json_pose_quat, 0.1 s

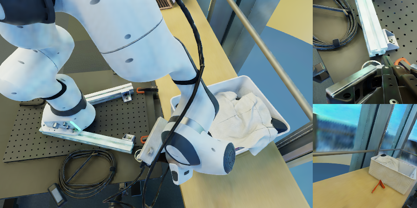R 272 -186 130, -60 36 -71, 49 87 2, 0. Camera 304 -404 788, 4 52 -85, 100 -8 0
{"arm": {"position": [0.272, -0.186, 0.130], "rotation": [0.364, -0.234, -0.895, -0.104], "gripper": 0.000}}

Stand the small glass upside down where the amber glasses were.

{"arm": {"position": [0.272, -0.187, 0.132], "rotation": [0.371, -0.236, -0.893, -0.099], "gripper": 0.040}}
